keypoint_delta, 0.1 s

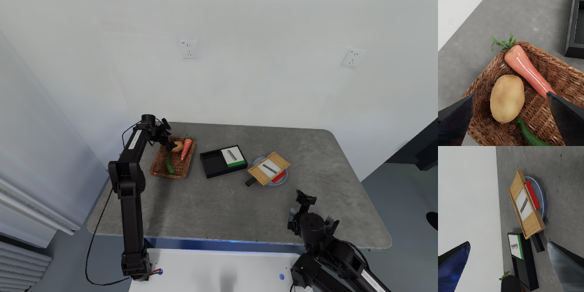R 312 639 302, 9 40 91, -6 92 -39, 87. L -233 715 685, 44 73 51, 55 23 -80, 80. Camera 851, 2 74 67, 100 -3 0

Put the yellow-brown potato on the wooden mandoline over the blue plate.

R500500500500496502500504498 L491503503506500496503498504
